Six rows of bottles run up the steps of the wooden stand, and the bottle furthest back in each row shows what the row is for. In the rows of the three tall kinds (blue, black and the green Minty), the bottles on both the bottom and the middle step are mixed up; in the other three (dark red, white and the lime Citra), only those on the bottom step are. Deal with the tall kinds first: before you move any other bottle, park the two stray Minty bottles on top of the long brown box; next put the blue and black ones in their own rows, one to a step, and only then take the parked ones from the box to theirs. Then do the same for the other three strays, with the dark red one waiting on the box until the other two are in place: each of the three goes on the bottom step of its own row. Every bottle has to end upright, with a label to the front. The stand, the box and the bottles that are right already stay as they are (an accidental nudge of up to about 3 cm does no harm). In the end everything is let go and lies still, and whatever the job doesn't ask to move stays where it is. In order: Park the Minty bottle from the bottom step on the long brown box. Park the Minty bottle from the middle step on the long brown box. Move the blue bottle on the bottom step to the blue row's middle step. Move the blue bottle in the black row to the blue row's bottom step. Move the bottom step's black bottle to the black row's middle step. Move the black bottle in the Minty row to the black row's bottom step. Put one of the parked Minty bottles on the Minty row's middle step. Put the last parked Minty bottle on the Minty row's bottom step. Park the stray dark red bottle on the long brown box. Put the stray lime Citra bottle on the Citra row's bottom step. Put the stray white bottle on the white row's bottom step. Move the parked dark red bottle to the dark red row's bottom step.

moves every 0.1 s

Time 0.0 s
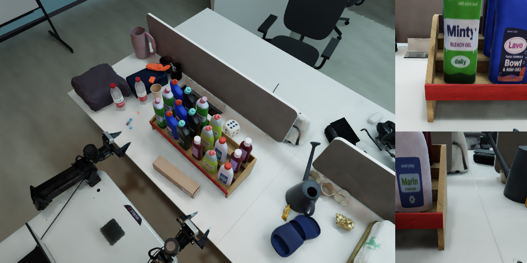C558 R508803319575501566566502425089 L405801429572500569569499428089

L506493505501502503492
L512486510502504505492
L517472513505507505488
L519465514506508505491
L520467514506509506487
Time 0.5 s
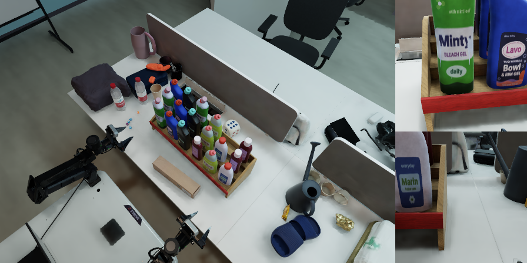C558 R508803319575501566566502425089 L411794435577507564564506423072

L519470514506509507491
L519471514506509508489
L519472514505508509492
L519475514504508509500
L518477514504508509500
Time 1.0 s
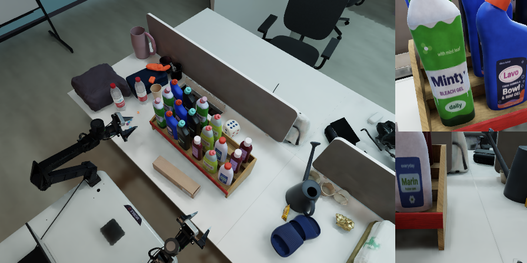C558 R508803319575502566566502425089 L420781442583514554552518416058

L518476514504508509500
L518476514504508509500
L517477513504508509500
L517477513503508509500
L517477513503508510500
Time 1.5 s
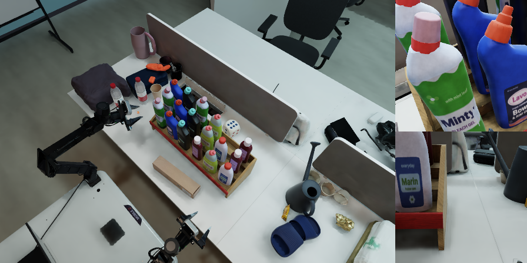C558 R508803319575502566566502425089 L430769450586523545538529412058

L517478513503509510500
L517478513503509510500
L516478512503508509500
L515479512503508509500
L516479511503508509500
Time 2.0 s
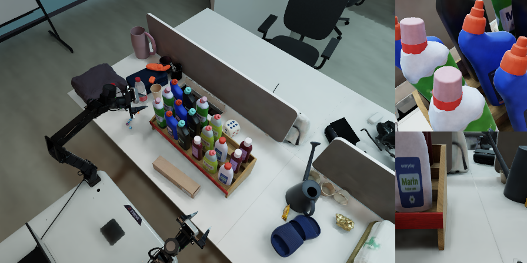C558 R508803319575502566566502425089 L439757458587534537523538411058

L510489504502506506500
L502498498500503503500
L500500496
L501498498
L501497498
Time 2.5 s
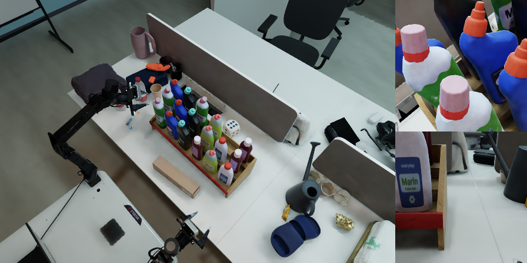C558 R508803319575502566566502425089 L440756459586537535519540410058

L500497498
L500498498
hold
hold
hold
L509504503
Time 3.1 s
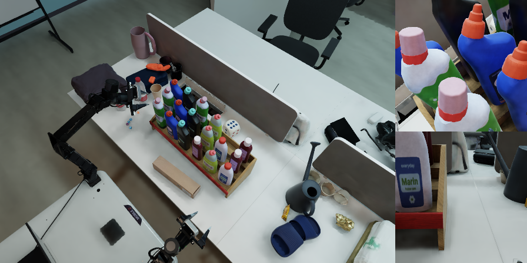C558 R508803319575502566566502425089 L441755459587537533518540410058

L518509506501501500500
L524513510
L525514512
L523512512501499499500
L520510512
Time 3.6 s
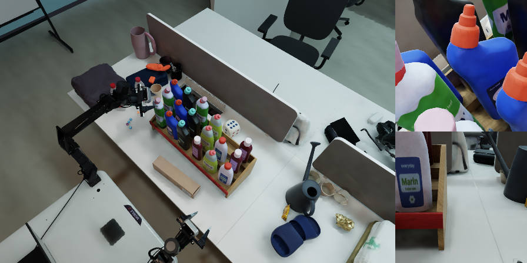C558 R508803319575502566566502425089 L452762461587538531514540410058

L512504509
L507501507501498499487
L507501506501498499487
L505501506500498499472
L502500504500498499478
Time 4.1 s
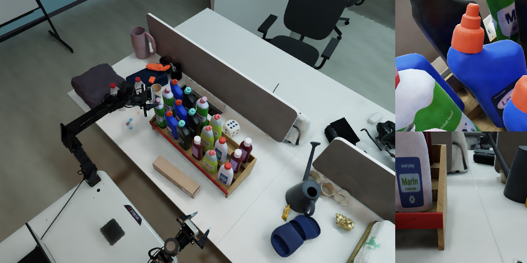C558 R508803319575502566566502425089 L455764463587537531515540410032

L500497503500499499472
L500498503500499499479
L500492502500499499472
L501485501501499499472
L499480499501499499472
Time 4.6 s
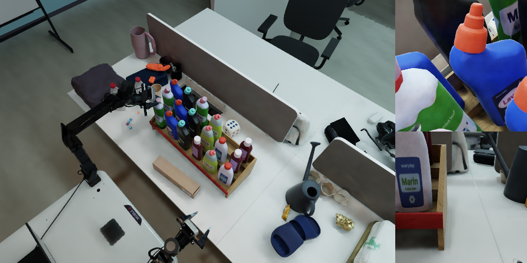C558 R508803319575502566566502425089 L455764463586540532515539409029

L498474498503499497490
L500474499504499496490
L501477500505499495490
L501480501505500495490
L501481501505500495490
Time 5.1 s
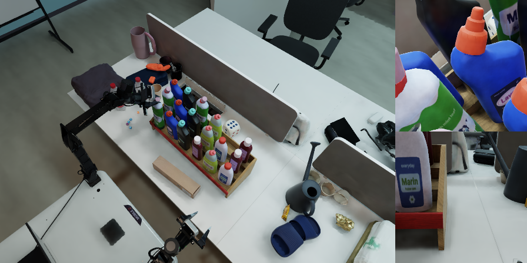C558 R508803319575502566566502425089 L454762463585541532516538409029

L501481501505500495490
L501482501505500495490
L501483501504500495490
L501487501503500497490
L501493500
L500498500
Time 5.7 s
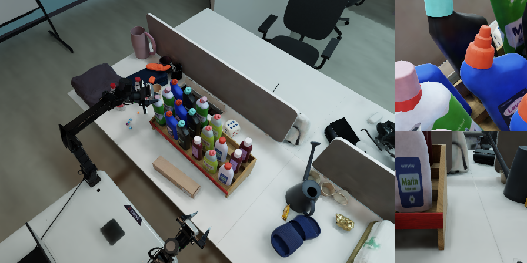C558 R508803319575502566566502425089 L455757463587536534518541410029

hold
hold
L496493493500498501490
L492487485500495501490
L490486475500493502490
L492489468500493502490
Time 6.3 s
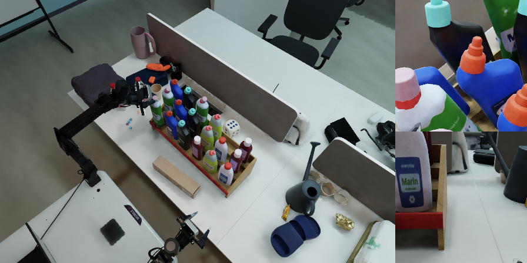C558 R508803319575502566566502425089 L452751456585536539522543412029

L498500467498495502490
L503508468497497502490
L508508470498498501490
L511505470
L513503471500498499490
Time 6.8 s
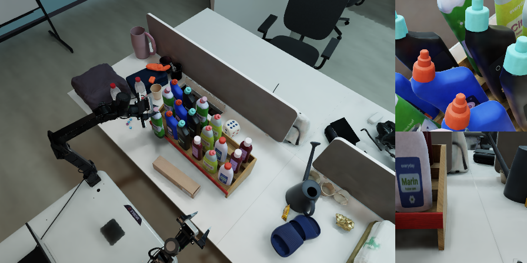C558 R508803319575502566566502425089 L456752438585537538522541411029

L514502473
L515502474500497499490
L515502474500496499490
L516503474500496499490
L516504474500495500490
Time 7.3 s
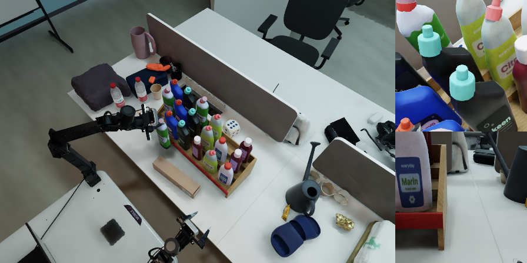C558 R508803319575502566566502425089 L464752421586536537521540411029

L517505476500494501490
L517504476501494501490
L516502476501493500490
L516502476501493500490
L516503476501493500490
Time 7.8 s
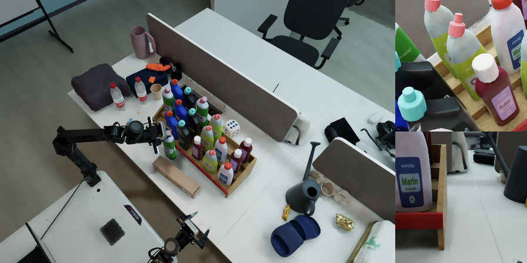C558 R508803319575502566566502425089 L472753405584536540524541412029

L515503476501493500490
L515503477501492500490
L515504477501492500490
L514506477501492501490
L514508477502492501490
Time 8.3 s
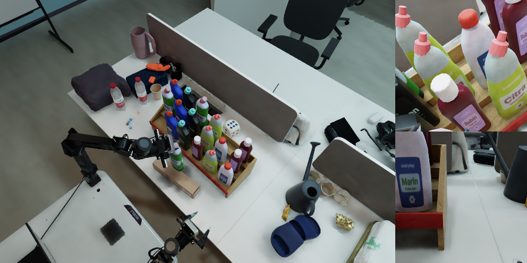C558 R508803319575502566566502425089 L481754389583535543528539413029

L513511478502493501490
L512512480502493501490
L507508491502493501490
L503511497503494501490
L501515500503494501490
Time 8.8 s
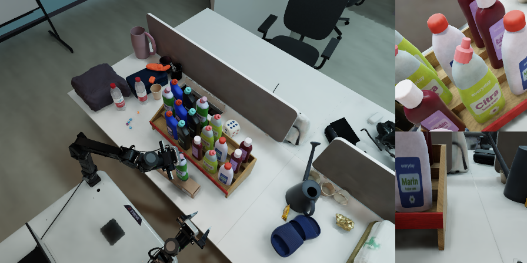C558 R508803319575502566566502425089 L487758379583535544530539413028

L502517501503493501490
L502516500503494502490
L500513503503495501490
L498511507503495501490
L497511509503495501490
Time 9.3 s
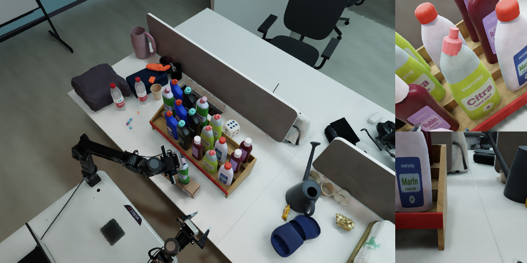C558 R508803319575502566566502425089 L488765377582536544530539413028

L496509509503495501490
L496506509503495501490
L497503506502496501530
L498502504501498500530
L497504504501498501524
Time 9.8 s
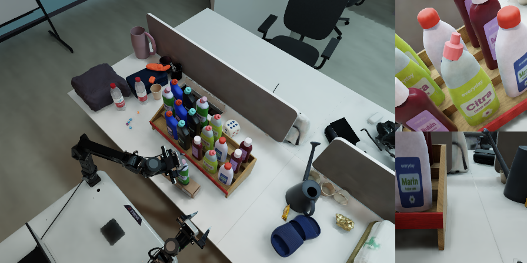C558 R508803319575502566566502425089 L489763377584532544533536413054

L496514503503499506506
L496520503503499508500
L496520503503499508500
L496520503504498508500
L496520504504498508500
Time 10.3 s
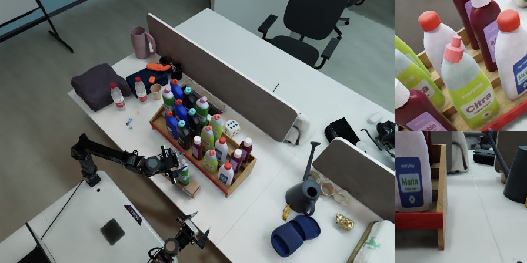C558 R508803319575502566566502425089 L488763377583533545532537413057

L497517504503498507500
L498512502502499505500
L499505502
L499501502
L500501501
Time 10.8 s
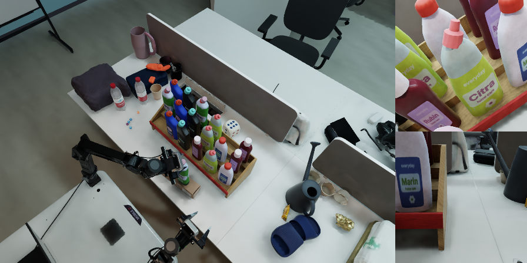C558 R508803319575502566566502425089 L488767377581536546531540414057

hold
hold
hold
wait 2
L491494494
L481488488
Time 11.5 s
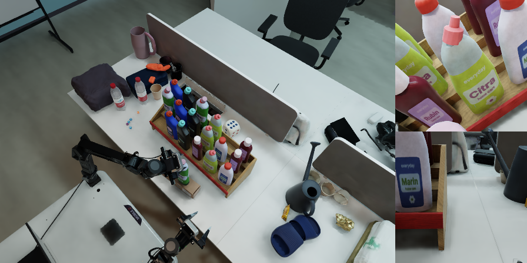C558 R508803319575502566566502425089 L486766376581537547531541414057

L473482487498503499500
L471481492496505499500
L474485507498505500500
L478490518499504500500
L483492527501503499500
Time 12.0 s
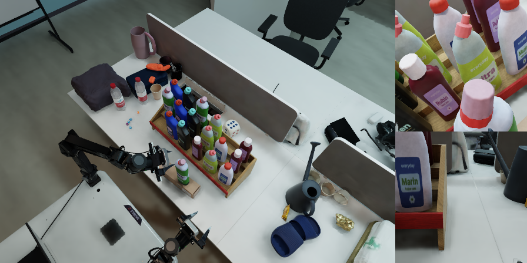C558 R508803319575502566566502425089 L474759379583537542527538412057

L487492530502502498500
L490492531502502498500
L492493532502503498500
L493493532502503498500
L493493531502503498500
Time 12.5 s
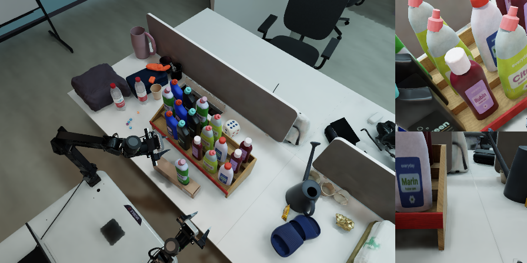C558 R508803319575502566566502425089 L469756396584534542528539413057

L494494531502503498500
L494494531501503498500
L494494531501503498500
L494494531501503498500
L494494531501503498500
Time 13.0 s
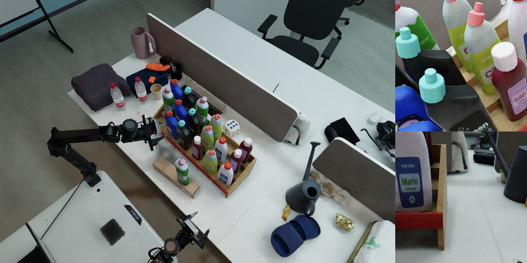C558 R508803319575502566566502425089 L465755414584532543529540413057

L495494531501503498500
L495494531501504498500
L495494531502504498500
L495492531502504498500
L495491530502503497500
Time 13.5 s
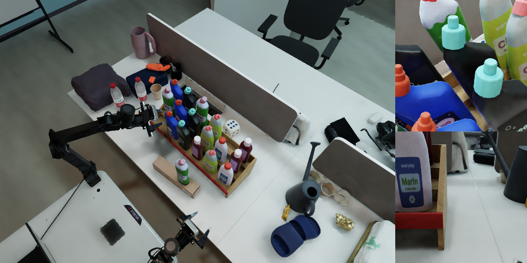C558 R508803319575502566566502425089 L461754432585531543529540413057

L495491530502503497500
L496492531501504498500
L496492532502504498500
L496493531502504498500
L496494530502504498500
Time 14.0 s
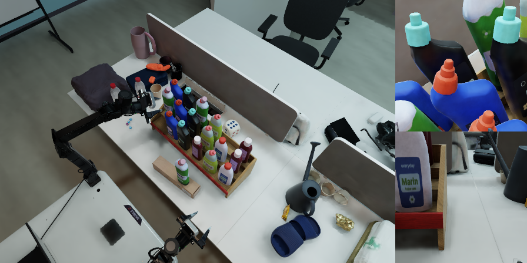C558 R508803319575502566566502425089 L458752449586530543529540413057

L495492530502504498500
L498493517501503498500
L499494514501503499500
L499495515501504499500
L497497518501503499500
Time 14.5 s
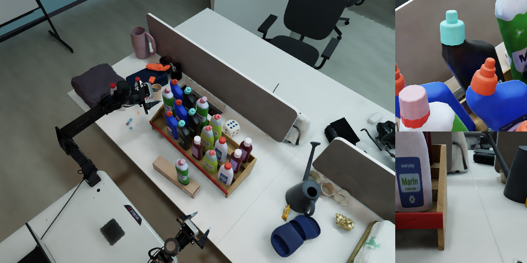C558 R508803319575502566566502425089 L456750461586528542529540413057

L499498509501503499500
L500496506501503499500
L500495506501503499500
L499496508
L500498506
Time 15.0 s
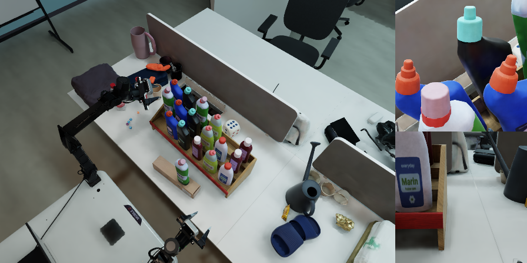C558 R508803319575502566566502425089 L455749466587528542529540413057

L500498504501503499500
L500498504501503499500
L500497505502503499500
L500496504
L501495501
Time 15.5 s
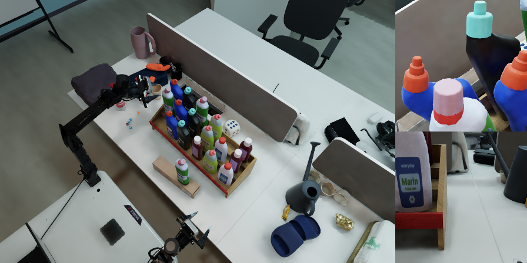C558 R508803319575502566566502425089 L454750469587527541529540413057

L502496498
L502497497
L502497497
L502498497
L501498498
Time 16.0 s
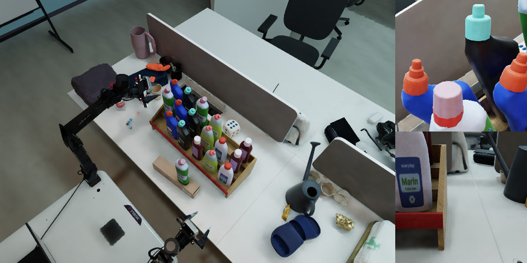C558 R508803319575502566566502425089 L454749469588527540527540413057

L501498499
hold
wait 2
L508504504500499500500
L517508509500498500500
L522512514499496500500
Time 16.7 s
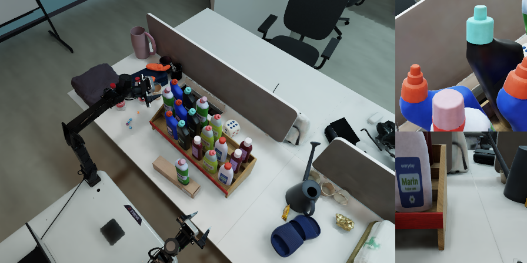C558 R508803319575502566566502425089 L458751471588526540528541413057

L523512514499496500500
L521508514500497500500
L519507512
L511503507
L506502505500499499487
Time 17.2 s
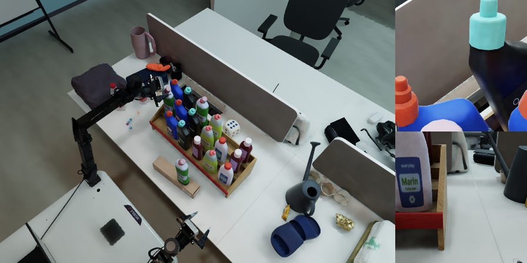C558 R508803319575502566566502425089 L467756475587527542529541414055

L506500504500499499487
L505500503500499499472
L502500502499499500478
L500498501499499499472
L500498501500499499479
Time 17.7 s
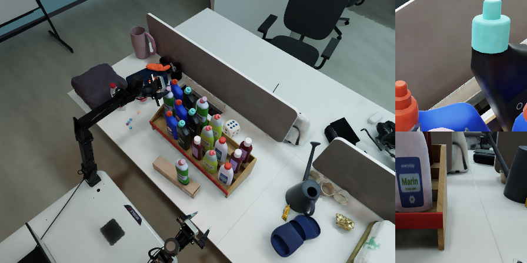C558 R508803319575502566566502425089 L468756476587527542529541414029

L500491500500499499472
L500484500500499499472
L497480498500498499472
L494474496501497498490
L496474497503498497490
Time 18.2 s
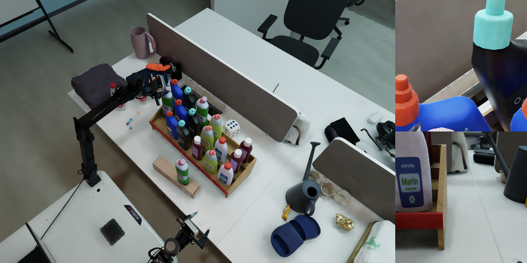C558 R508803319575502566566502425089 L467756476584532543530539413029

L498476498504499495490
L499477499505499495490
L500478499505499495490
L500478499505500495490
L499477499505500495490
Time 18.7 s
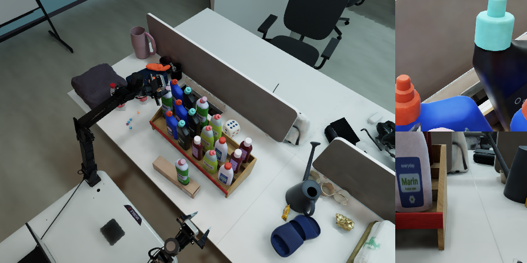C558 R508803319575502566566502425089 L467755476584532544531539413029

L500479499505500495490
L500483499504500496490
L500491500
hold
hold
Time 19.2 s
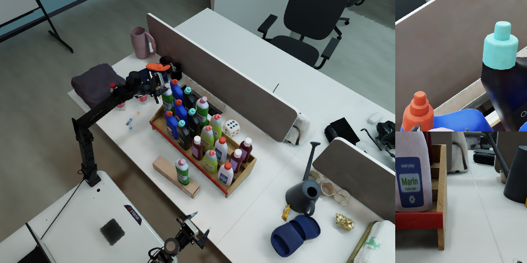C558 R508803319575502566566502425089 L467750476585527545532541415029

hold
L492495495499495500490
L483490489499489500490
L475491482499485500490
L472496480500483501490
L474504479500483502490
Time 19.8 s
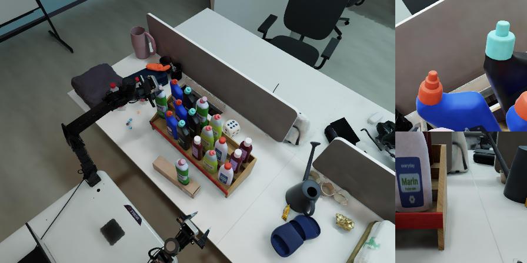C558 R508803319575502566566502425089 L458745467576527560547542422029

L475506478500484503490
L480507475500488502490
L484507472500491501490
L492510470499496501490
L498510470499499500490
